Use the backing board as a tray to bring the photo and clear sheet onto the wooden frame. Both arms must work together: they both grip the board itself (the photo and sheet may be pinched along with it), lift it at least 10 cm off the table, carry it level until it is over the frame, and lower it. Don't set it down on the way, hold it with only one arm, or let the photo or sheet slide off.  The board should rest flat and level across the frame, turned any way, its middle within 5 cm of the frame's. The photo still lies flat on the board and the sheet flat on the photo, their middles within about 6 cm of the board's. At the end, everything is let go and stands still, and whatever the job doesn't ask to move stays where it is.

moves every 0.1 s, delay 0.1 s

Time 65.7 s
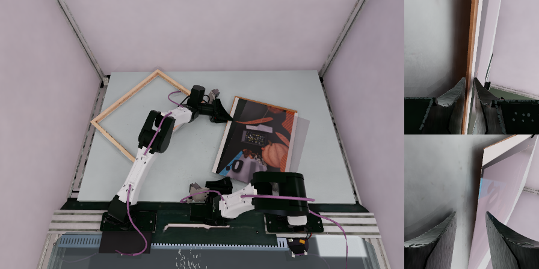C561 R513735332499552585514416552034 L526736407596529502529404498010

L500497499
L500497499
L500497499
L501498499
L501498499
L500498499
L500498499
L500498499
L500498499
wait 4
R497500506502502500500
R493500512503503500500
R490500518505505500500
R488501523507506500500
R494500526508505500500
R498499525508503501500
R501499522507501501500
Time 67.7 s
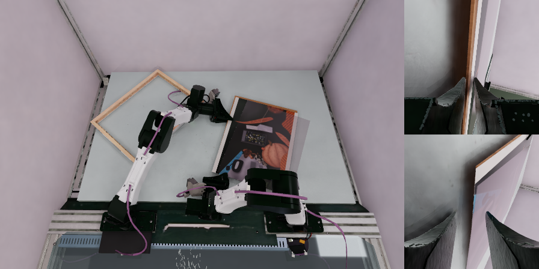C561 R511735337503549587516414548034 L526735407596529502529404498010

R503500520508501500500
R504500517507500500500
R503499516506501500500
R504499515506501500500
R504499514506501500500
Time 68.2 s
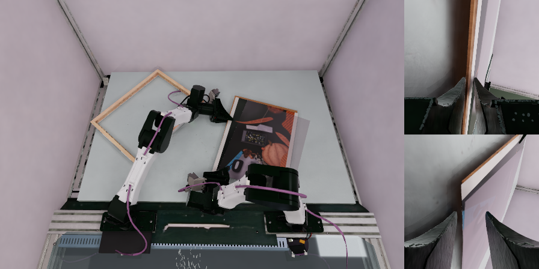C561 R512735343503545589516412544034 L526735407596529502529404498010

R504499514506501500500
R504499511505501500500
R503499509504501501500
R503500506504502501500
R503500505504502501500
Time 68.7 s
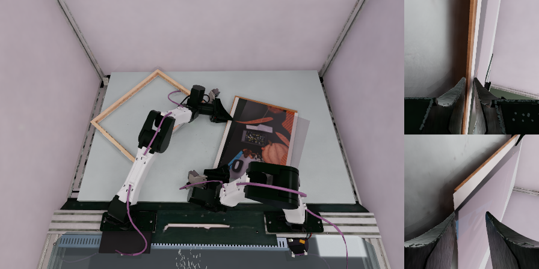C561 R512735346502543590515411542034 L526735407596529502529404497010

R503499504503502501500
R503500504503502500500
R504500504503502500500
R503501503
R503501502
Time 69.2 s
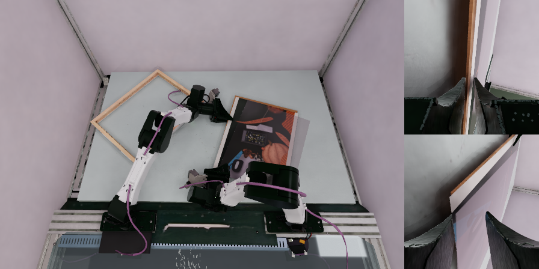C561 R512734346502541591517410540034 L526735407596529502529404497010

R502501501
hold
hold
hold
R499498498503498494484 L500501499
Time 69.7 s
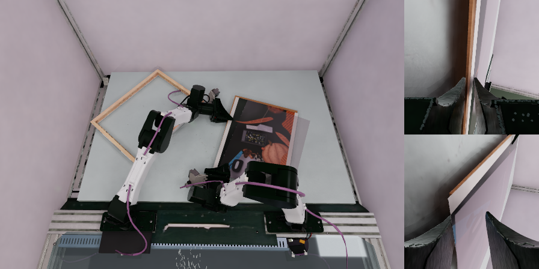C561 R513735347503540592517409539034 L526735407596529502529404497010

R497495497507496489484
R497495496511496488470 L500498500500500498491
R497493496514497490480 L500495500499500497491
R498492500513497493483 L500490503499500494491
R496491503510497494486 L500485506499501492491
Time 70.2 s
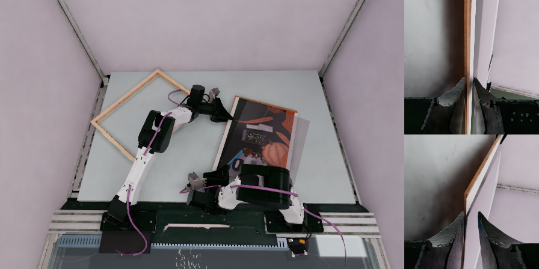C561 R513734347505529596508404528014 L526735407596527503528404496009

R496485508510497495487 L500477511500501490491
R494482511510497494488 L499473514500501489492
R492476515511497492489 L497464519500501485493
R489470518512497491490 L495458522500501481494
R481461520510495492491 L488451523499502478495
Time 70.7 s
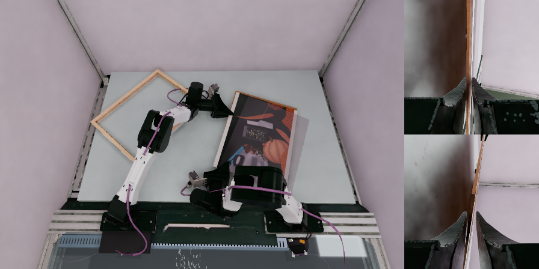C561 R514728350508511599506401511010 L527727410598519504519402497005

R475452520509493493491 L482446524499501477500
R466441519507492494492 L474435522499501481500
R458436518506492495494 L468425521502501485500
R449436515505492495494 L458427518502501490496
R458448510504491497495 L467438513503501493496
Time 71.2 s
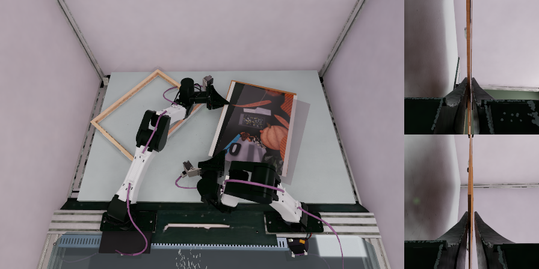C561 R508714357509502600502400501006 L520716418600502505502400502004

R456449509503491497495 L463436512505500495496
R456457506502490497495 L461447510504498496496
R450459507502490497495 L454456511501497497496
R450464506501490497495 L453463510500496498496
R451469505501489497495 L453469509500496498496
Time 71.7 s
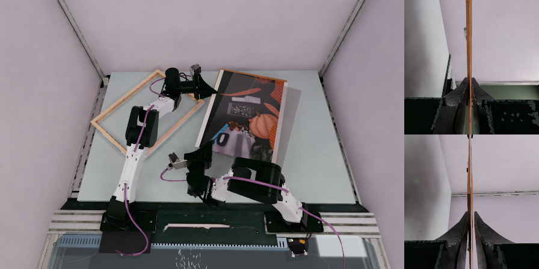C561 R496702361506499600501400499006 L506702422600499506499400499004

R452475504501489498495 L453477508499495498496
R455480503501489498495 L455482507499495498496
R454485503501489498495 L454487506499495499496
R454487502501488498495 L452490506499494499496
R455487501501488498495 L453491505499494499496
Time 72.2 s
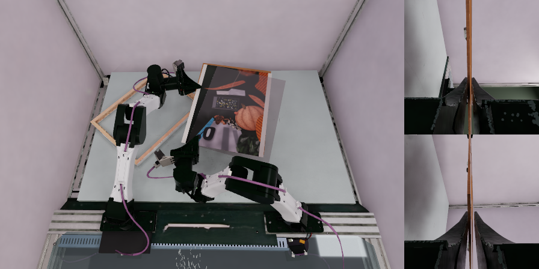C561 R483697363500499600501400499006 L489697425599498512498400499004

R456487500501487498495 L452491504499493499496
R456487500501487498495 L451491504499493499496
R458487499501487498495 L452492503499493499496
R458487498501486498495 L451492502499492499496
R459487496501485498495 L450492500499491499496
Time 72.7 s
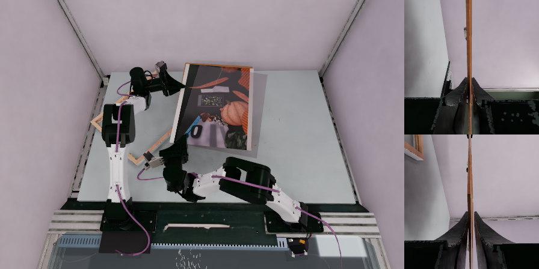C561 R472698364490499600501400499006 L472698426598498521499400499004

R460487495501485498495 L451492498499491499496
R461486494501485498495 L451491496499491499496
R462486493501484498495 L450491495499490499496
R463487492502484498495 L451492494499490498496
R464487491502483498495 L451491492500489498496
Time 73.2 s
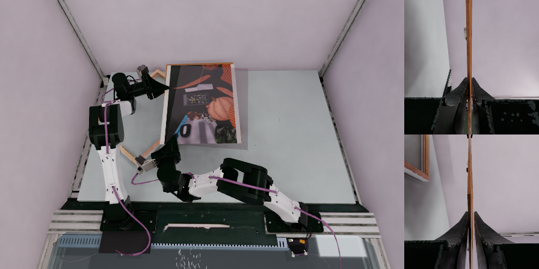C561 R462697364477500597501400500006 L454698425594499534499400500004

R465487490502483499495 L451492491500489499496
R466486489502482499495 L451490490500488499496
R467485489502482500495 L451488489500487499496
R468485488502481500495 L451488489501486499496
R470485489502481500495 L452489489500486499496
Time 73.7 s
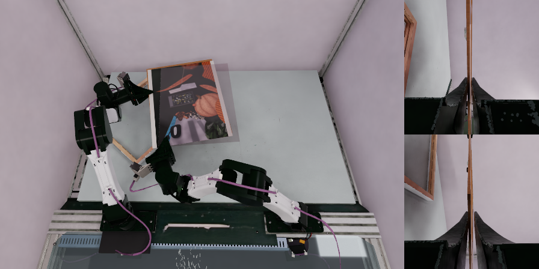C561 R454698361462500593500400500006 L437699421588499548499400500004

R472485490502479500495 L453489488500485498496
R475485491502479500495 L454490487500484498496
R477485492502478500495 L456490488500484498496
R479483494502477500495 L456488488501483498496
R481481497502476500495 L455485488501482498496
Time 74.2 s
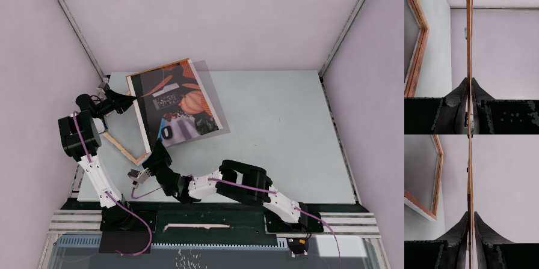C561 R447699359446501584499400500006 L419700414578500563499400501004

R483481497502477500495 L459485489501483498496
R484484499502475500495 L458487488501481499496
R485487500502475501495 L460491488502481499496
R487489499502479501495 L469492491502485499496
R488492500502480500495 L473495493502486498496
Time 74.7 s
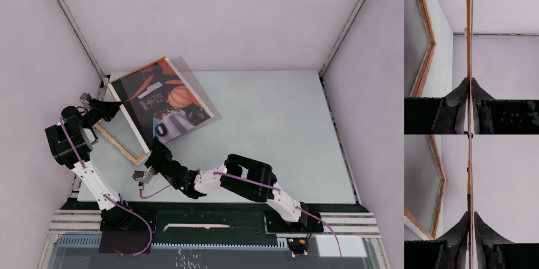C561 R443700360429501570499400501006 L404701408562501578499400502004

R490494500503483500495 L478496496502488498496
R490495499503483501495 L479497495503489499496
R490493497503486501495 L483494497503492499496
R491494496503487501495 L486494499503493499496
R491496496503488502495 L487495499503494499496
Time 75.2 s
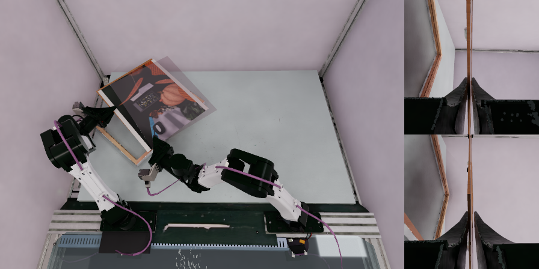C561 R443702363420503561498400502006 L398704405552501586498400503004

R492497496503488502495 L487496499503494499496
R491498496503489502495 L487497499503494499496
R492498495503490502495 L488498499503494499496
R492499495503490502495 L488499499503495499496
R492501495503490501495 L489501500503495499496
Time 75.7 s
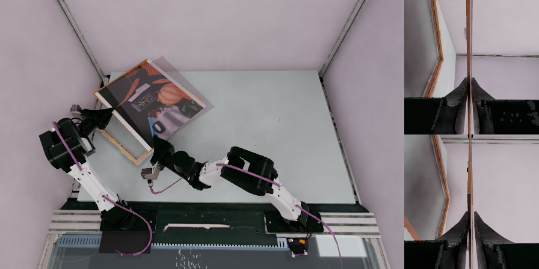C561 R442703364417502556499400502006 L395705404547501588499400502004

R492500495503491501495 L490500501503496499496
R493499494503492501495 L492500501503496499496
R493498493502492500495 L493500501502497498496
R493497492502493500495 L493500501502497498496
R493497492502493500495 L494500502502498498496
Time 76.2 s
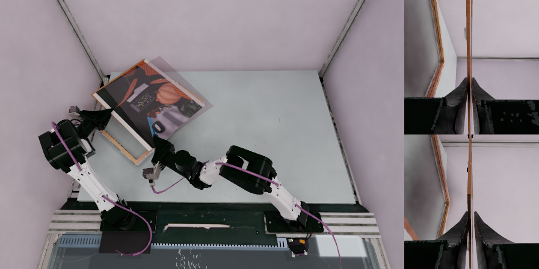C561 R442704365416501554500400501006 L394706404545501589499400501004

R493497492502493500495 L494500502502498498496
R493497493502493500495 L494500502502498498496
R493496492502494501495 L494499502
R493495491502494501495 L495498502
R493495491502495501495 L497497502
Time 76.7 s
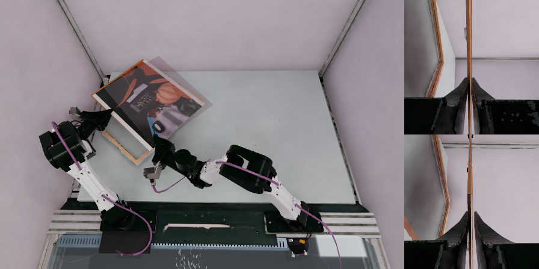C561 R442705365415501553499400501006 L394706404545499589498400500004

R494495492501496501495 L497497502
R496496494501497501495 L498498502
R496496494 L498499503
R496496495 L498499503
R497496495 L499499503
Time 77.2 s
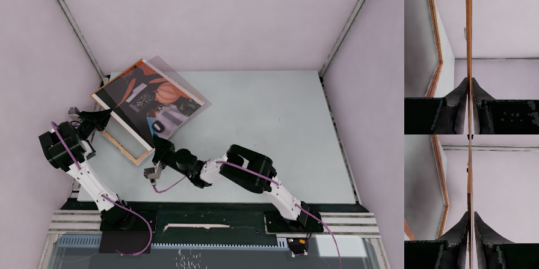C561 R442705365414501552499400500006 L393706404545498589498400499004

R497497495 L499499503
R497497496 L499499503
R497497496 L499500502
R498497496 L499500502
R498498497 L499501502
R498498497 L499501502
R498498497 L499501502
R498498497 L499501502
R498498497 L499501502
R498498497 L499501502
R498498497 L498500502
R497506498 L496509502
R495514498 L495517503
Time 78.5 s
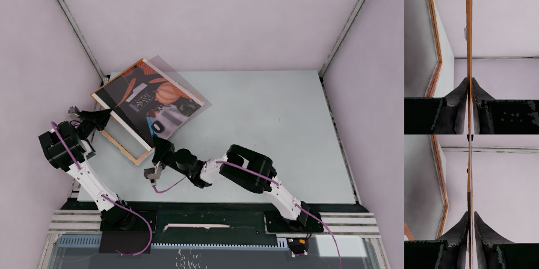C561 R442704365414501551499400500006 L393706404545498589498400499004

R491529498500501501495 L493531504500500500496
R488539499 L490541504
R489541499500502500495 L490542503500500502496
R492537498499502499495 L491537500499499503496
R495527498 L493526498497499506496
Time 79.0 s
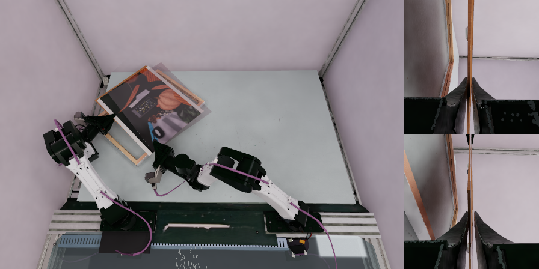C561 R439717365414503551498400501006 L392720405547501588496400503004

R496523499 L494521498495499509496
R497521500500502498495 L495520499490499513496
R499520502500503496495 L495520498486500517496
R500513504499503492514 L496514499483500520514
R501509507498504488508 L496512500481500521510
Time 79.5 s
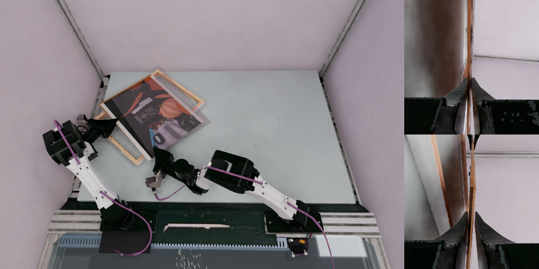C561 R438725363413504548498400504007 L392727405548513587506401512005

R502509508495505484521 L498514500480500522522
R506502517492508484512 L510515491480506519512
R510498527491511484516 L517515487481510516515
R512496532491513485507 L519510486484512515506
R513501532493514488505 L519506486489513510505
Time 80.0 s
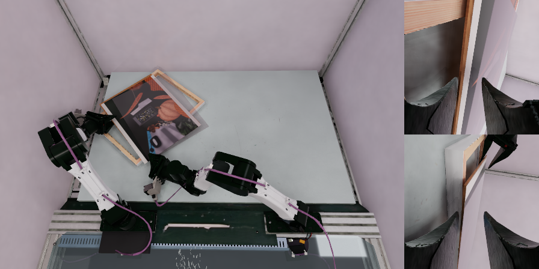C561 R434730356411522540480402507032 L386732410533546582526412539031

R514504532495514492500 L519505485493513507500
R516504531496514495500 L519505485496513503500
R516504531497514496500 L519506486497512502500
R515504531497515497500 L519505488499512501500
R515503532497515497500 L520503489500512500500
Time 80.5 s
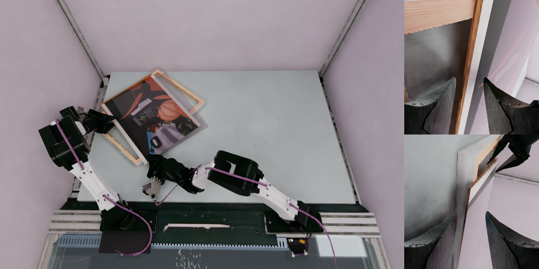C561 R433733356413530538471405510034 L386735409529559575535420549033

R515502532497515498500 L519501489502512499500
R517503533497515498500 L519500490502511498500
R517503532498515498500 L519499490503511498500
R517503531498515498500 L519498491503511497500
R517503531498515498500 L519498490503511497500
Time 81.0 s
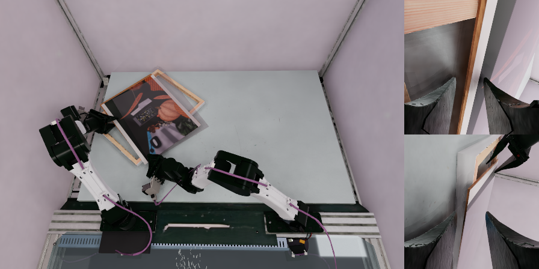C561 R433732356413531538471405511034 L387736408529561574538422550034

R516503530498514498500 L519498491503511497500
R515502527499513498500 L518499491502509496500
R513502520500510499500 L516499492502507496500
R508501510500507499500 L512499493501505496500
R503501502501503500500 L508499495501503497500
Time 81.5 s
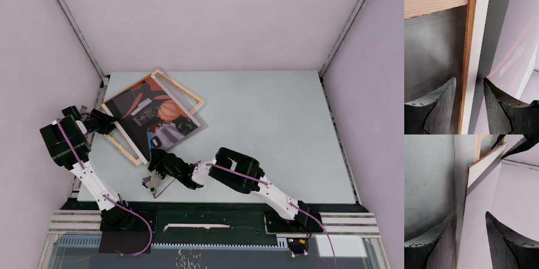C561 R436733363418533546471406516034 L390736407534559573541421545033

R501500499 L503499497
R499499498 L501499499
R499500497
R498500497 L498499501
R498500497 L498499501
